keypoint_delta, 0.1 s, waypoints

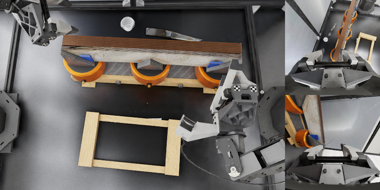R 185 536 196, 5 16 99, 0 -99 16, 65. L -181 541 343, 61 75 24, 28 8 -96, 65. Camera 805, -1 97 26, 100 1 0

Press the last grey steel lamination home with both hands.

done
